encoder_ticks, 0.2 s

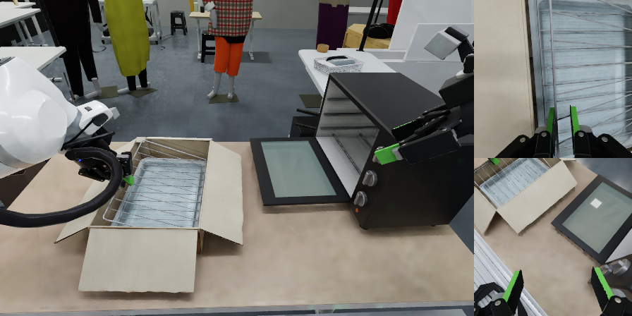R joints 28 -78 -7 -164 9 125 -22, 282 -251 324, 46 48 -74, 72 -69 0, 87. L joints -7 -22 -7 -155 -31 148 13, 437 277 110, 26 -30 -92, -3 -95 31, 21. Camera -67 24 568, 79 -5 -61, -4 -100 3
2365,1162,1969,185,2151,3467,1793,87,1970,1800,1969,289,1693,3734,2198,21

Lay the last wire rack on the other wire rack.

2365,1162,1969,185,2151,3467,1793,87,1970,1800,1969,289,1693,3734,2198,34
